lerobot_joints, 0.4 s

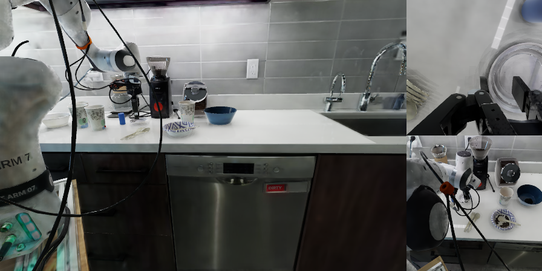R joints 79 28 -33 -109 21 130 56, 472 -407 48, 0 2 -100, 94 -34 -1, 34. Camera -554 -136 301, 78 -52 -34, -56 -83 -2
{"j1.pos": 79.0, "j2.pos": 28.4, "j3.pos": -32.8, "j4.pos": -108.7, "j5.pos": 21.0, "j6.pos": 130.3, "j7.pos": 56.0, "grip.pos": 38}

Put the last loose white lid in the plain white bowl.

{"j1.pos": 79.2, "j2.pos": 29.1, "j3.pos": -32.3, "j4.pos": -111.5, "j5.pos": 21.7, "j6.pos": 134.8, "j7.pos": 55.3, "grip.pos": 38}
